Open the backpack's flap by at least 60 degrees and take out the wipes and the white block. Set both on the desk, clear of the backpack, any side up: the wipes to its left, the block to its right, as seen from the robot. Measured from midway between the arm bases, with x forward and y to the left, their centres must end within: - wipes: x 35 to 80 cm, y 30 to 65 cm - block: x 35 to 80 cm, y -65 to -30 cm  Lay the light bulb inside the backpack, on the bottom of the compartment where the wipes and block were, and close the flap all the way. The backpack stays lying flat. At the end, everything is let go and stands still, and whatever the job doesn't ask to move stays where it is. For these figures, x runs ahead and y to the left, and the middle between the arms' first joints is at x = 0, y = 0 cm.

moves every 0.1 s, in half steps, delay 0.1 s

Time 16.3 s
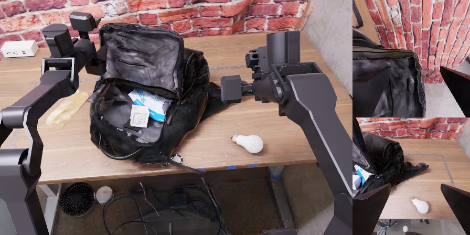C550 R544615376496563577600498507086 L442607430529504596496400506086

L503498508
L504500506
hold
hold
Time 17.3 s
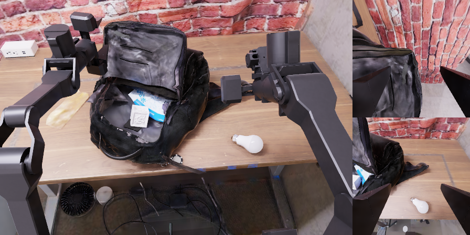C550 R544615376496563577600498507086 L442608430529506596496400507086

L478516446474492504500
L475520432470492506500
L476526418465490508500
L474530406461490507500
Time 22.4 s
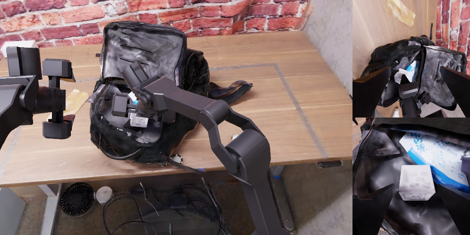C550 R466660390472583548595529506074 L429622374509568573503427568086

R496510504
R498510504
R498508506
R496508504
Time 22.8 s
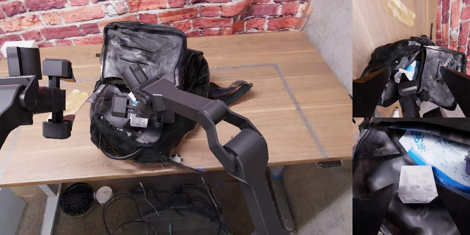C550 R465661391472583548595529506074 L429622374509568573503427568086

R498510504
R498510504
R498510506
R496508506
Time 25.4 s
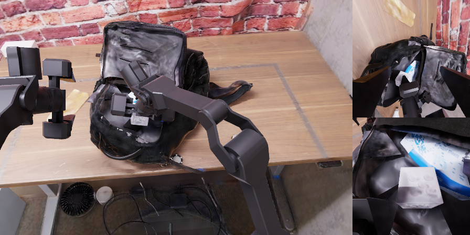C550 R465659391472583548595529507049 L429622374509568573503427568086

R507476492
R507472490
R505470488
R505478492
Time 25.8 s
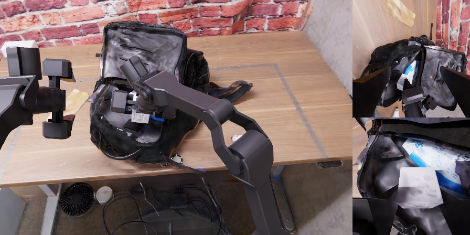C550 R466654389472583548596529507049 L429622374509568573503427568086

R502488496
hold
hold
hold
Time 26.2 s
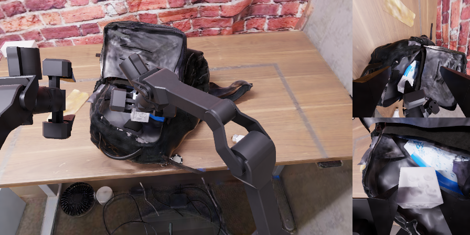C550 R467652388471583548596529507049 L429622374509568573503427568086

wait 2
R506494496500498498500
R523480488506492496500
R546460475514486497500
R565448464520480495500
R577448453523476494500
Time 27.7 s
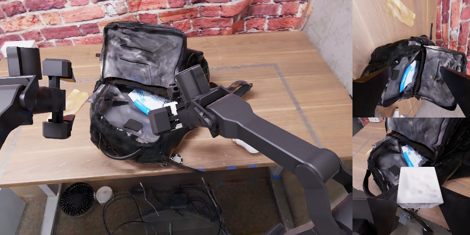C550 R495637370463569562591512541049 L429622374509568573503427568086

hold
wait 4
R505502508
R524512532500508500500
R552524562502518498500
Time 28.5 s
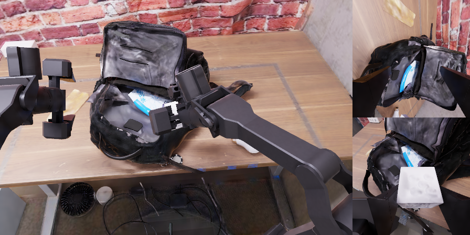C550 R496637371464569563591512539049 L429622374509568573503427568086

R580540584504526496500
R609550600506532494500
R639558604506536494500
R666566598504540494500
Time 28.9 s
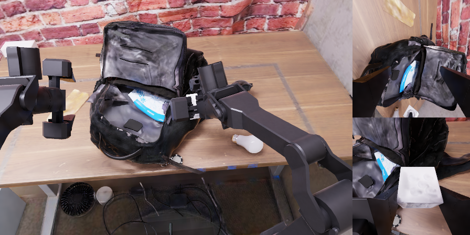C550 R514645388478568570597509522049 L429622374509568573503427568086

R689570585504542494500
R700572564505542492500
R702570540505542492500
R693566517503540492500
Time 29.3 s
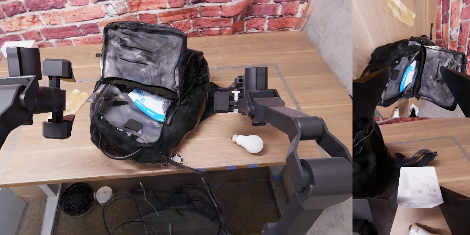C550 R547658403500566575600505496049 L429622374509568573503427568086

R677560498500534494500
R647550486500528494500
R610538482500522496500
R563522486500512498500
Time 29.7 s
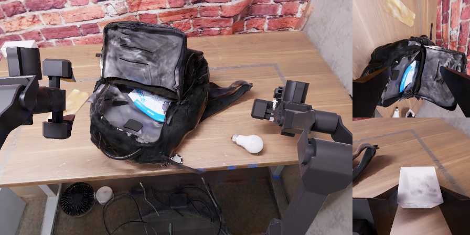C550 R585671403523564573595501470049 L429622374509568573503427568086

R522510496
R502504500
hold
hold
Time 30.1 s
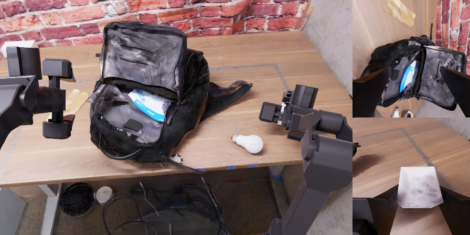C550 R590673402526564572594500466049 L429622374509568573503427568086

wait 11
R502506500
R500512500
R500514498
R500512498
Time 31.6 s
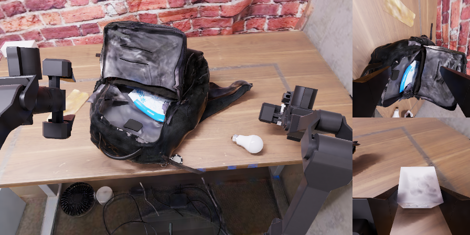C550 R590674402526564572594500467049 L429622374509568573503427568086

R500512500
R498510500
R498510500
R500510498
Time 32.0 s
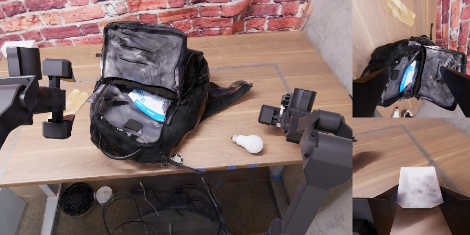C550 R590676402526564572594500467049 L429622374509568573503427568086

R500510500
R498510500
R498510500
R500510498
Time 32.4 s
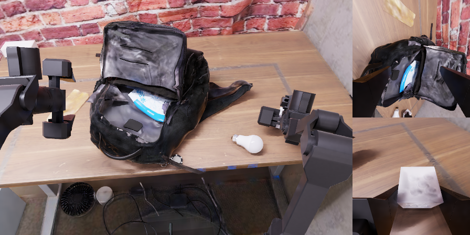C550 R590678402526564572594500467049 L429622374509568573503427568086

R500510500
R498510500
R498512498
R498510498
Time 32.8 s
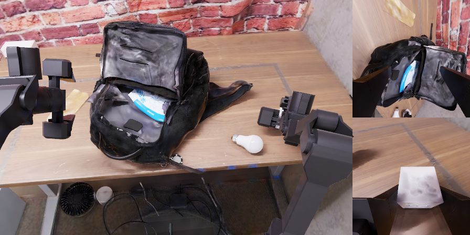C550 R590679402526563573594500467049 L429622374509568573503427568086

R498508498
R498508496
R498506496
R498508496
R498508496
R498508496
R498508496
R498506496
R498506496
R498508496
R498504498
R498504498
R500504498
R500504498
R500504498
R500504498
R500504498
R500504498
R498504498
R500504498
R500504498
R500504498
R498504498
R498504498
R498504498500500500537
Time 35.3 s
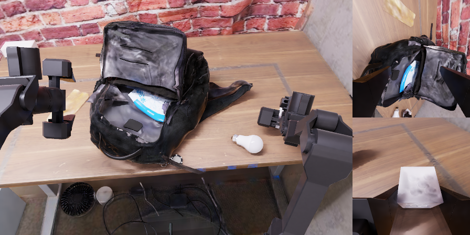C550 R591679402526563573594500467049 L429622374509568573503427568086

R500504498500500500537
R500500500500500500526
R502490506
R502492504
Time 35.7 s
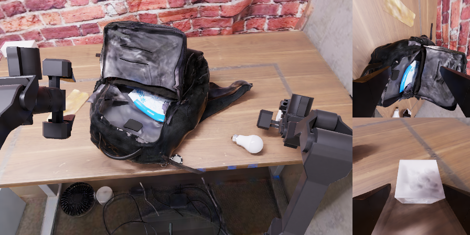C550 R590681401525565572594500467087 L429622374509568573503427568086

R502490504
R502492504
R500480502
R500468498
R498462496
R498462496
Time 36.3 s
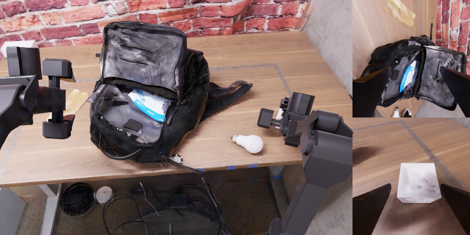C550 R590678400525565572594500467086 L429622374509568573503427568086

R498462496
R498462496
R498462496
R498466496
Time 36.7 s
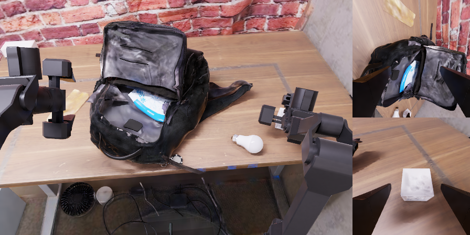C550 R589672399525565572594500467086 L429622374509568573503427568086

R498466496
R498466496
R498462496
R498462496
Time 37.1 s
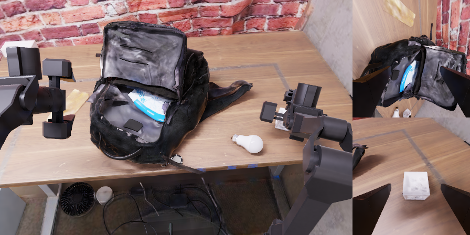C550 R589667397525565572594500467086 L429622374509568573503427568086

R498462496
R498462496
R498462494
R498464496
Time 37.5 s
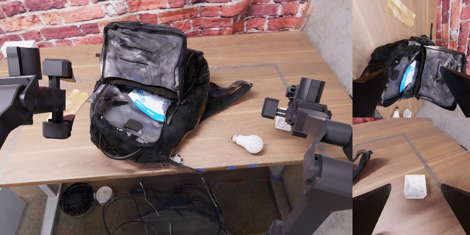C550 R588662396525565572594500467086 L429622374509568573503427568086

R500476500
R500486502
R500492502
R502490502
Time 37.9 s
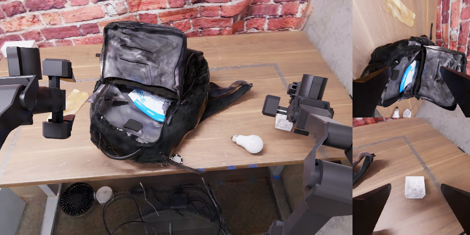C550 R588658395525565572594500467086 L429622374509568573503427568086

R502492502
R502492504
R500492504
R500490504
R502490502
R502490504
R502492502
R500492502
R500492502
R500492504
R502490504
R502492504
R500492502
R500492502
R502490504
R502492502
R502492504 L513510513496502498500
R500492504 L551538544490506497500
R500492502 L601574575484510499500
R500492502 L644610586480514503500
R502492502 L663624573482514505500
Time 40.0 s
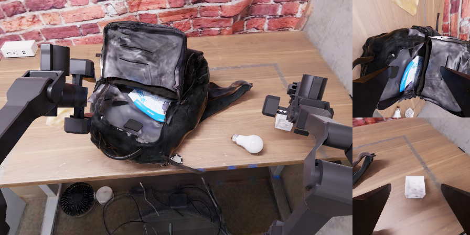C550 R588659395525565572594500467086 L443632384513574566506433574086

R500490504 L653616549485512507500
R502490504 L605580523490508505500
R502492504 L543532509
R502492504 L506504504
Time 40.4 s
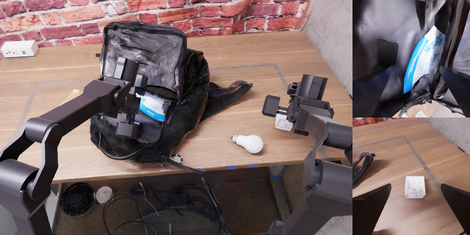C550 R588658395525565572594500467086 L468652392515580558514441579086

R500490504
R500492502
R500492502
R500492502
R502492502
R502490504
R502490504
R502490504
R500492502
R500492502
R500492502
R500492502
R502492504
R502492504 L505500510500506500494
R500490504 L511502521498512500494
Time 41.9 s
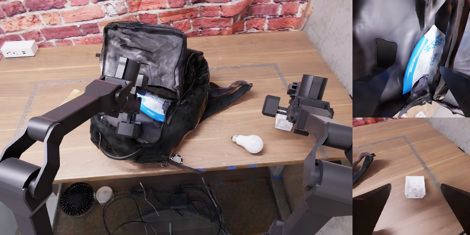C550 R588658395525565572594500467086 L469653393514580558515441579084

R500492504 L514504527496516502500
R502492504 L516502525496518502500
R500492502 L511502517498512500500
R500492502 L509510515498508500495
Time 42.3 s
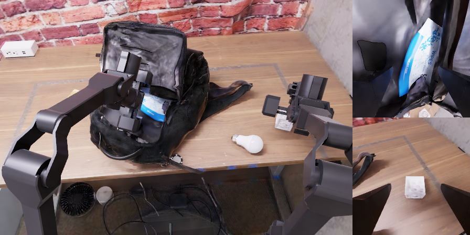C550 R588658395525565572594500467086 L471653397520582554523442578079

R502492504 L511516519498508500495
R502492502 L509514517498508500500
R502490504 L507518513
R502492502 L503524512
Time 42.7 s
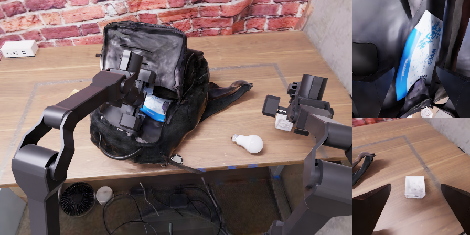C550 R588658395525565572594500467086 L473656400523582552527443578073

R502490504 L503520508
R500492504 L504518506
R500492502 L503520508
R500492502 L503522508
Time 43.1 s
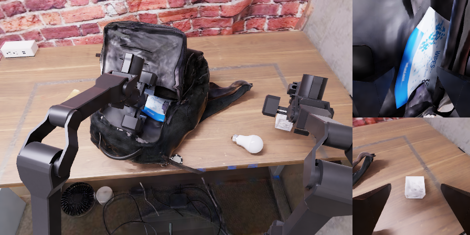C550 R588658395525565572594500467086 L473659402523582552527443578073

R502492502 L503516510500500500494
R502490504 L505510512500500500494
R502492504 L505506514502500500494
R500492504 L505508512
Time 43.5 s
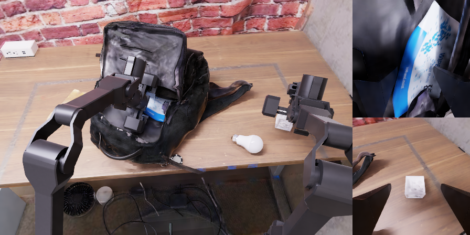C550 R588658395525565572594500467086 L474663404523582552527443578065

R500490504 L505506512500500500494
R502490502 L505504512500500500494
R500492502 L505502510
R500492502 L505504508
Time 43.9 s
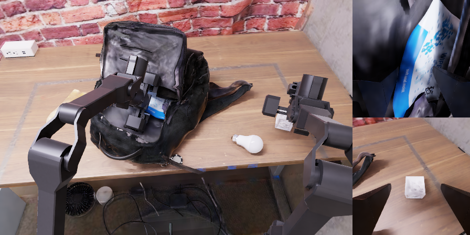C550 R588658395525565572594500467086 L475664407523582552527443578060

R502492504 L503504508
R502492504 L504506506
R502490504 L504506506
R500492502 L502506500496500502500
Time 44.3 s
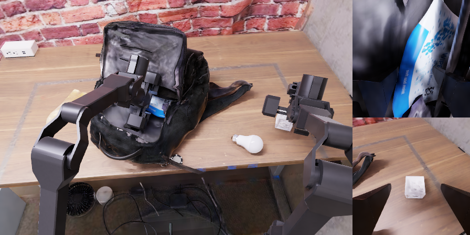C550 R588658395525565572594500467086 L476664408523582553527443577060

R500492502 L498508494494500504500
R500492502 L496510494494500504500
R500492502 L498508494
R502490504 L498508494498500500494
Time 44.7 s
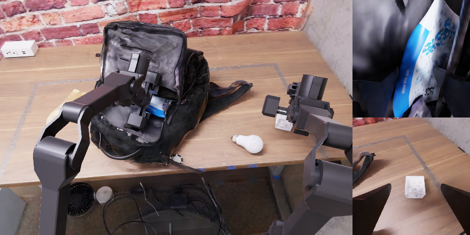C550 R588658395525565572594500467086 L475665408522583551527444579060

R502492504 L497514490498500500494
R502492504 L497514490496500502488
R502492502 L497514490496500502490
R502490502 L498510496498500500488
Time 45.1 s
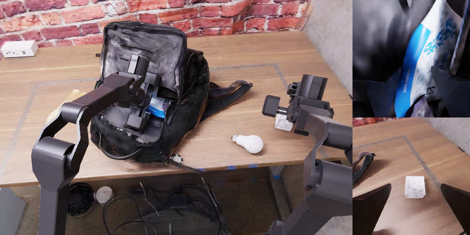C550 R588658395525565572594500467086 L475665407522583551527445579049

R500492504 L498512496498500500488
R500492504 L498510496498500502488
R502492502 L500510496498500502488
R500492502 L500510496498500500488
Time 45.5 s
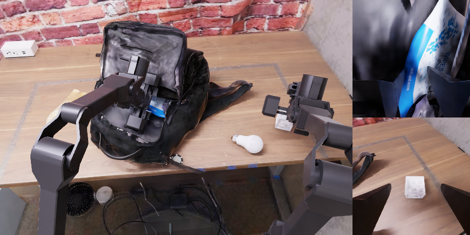C550 R588658395525565572594500467086 L475665407522583551527444578036

R502492504 L500510496496500500488
R502492504 L500508498496500502488
R502492502 L498508498498500502488
R502490502 L498512496498500502488
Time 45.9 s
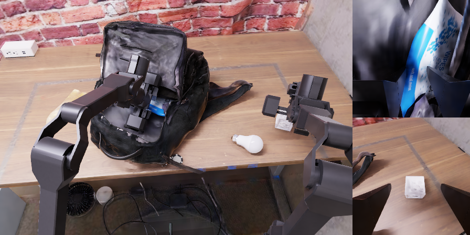C550 R588658395525565572594500467086 L475665407522583551528444578032

R500490504 L498512496498500500494
R500492504 L500512496498500500494
R500492502 L498512496496500502494
R500492502 L498510498496500502504
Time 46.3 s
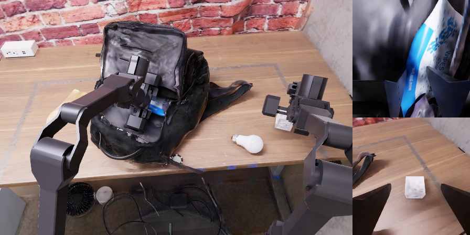C550 R588658395525565572594500467086 L475665407522583552527444578030

R502492502 L498510498
R502492504 L498512496
R502492504 L498512496
R500492502 L498512496
R500494502 L498512496
R502492502 L498510496
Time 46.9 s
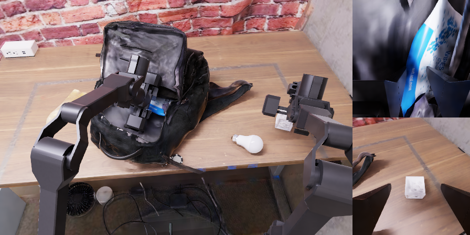C550 R588658395525565572594500467086 L475665407522583551528444578030

R500492502 L498512496
R500492502 L498512496
R502492504 L498512496
R502492504 L498512496
R502492504 L498512496
R500492502 L498512498
R500492502 L498512496
R500490504 L498512496
R502492504 L498502494
R500492504 L498490494
R502492504 L491488487498492500500
R502490502 L485488481498484500500
R500492502 L483492479498482500500
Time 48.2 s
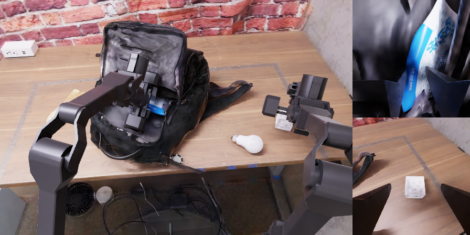C550 R588658395525565572594500467086 L474663405521584551526445580030

R500492504 L483494479498482502500
R502492504 L482494477496480502504
R502492502 L480492477496478502500
R502490502 L485494479496482500500
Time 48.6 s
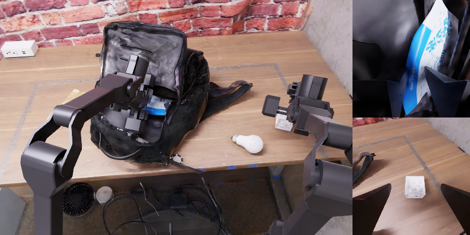C550 R588658395525565572594500467086 L471661401513585552515447583027

R502492504 L485494479494484502504
R502492504 L484494477492484501500
R500492502 L482494475492484501500
R502490504 L485494479494486500504
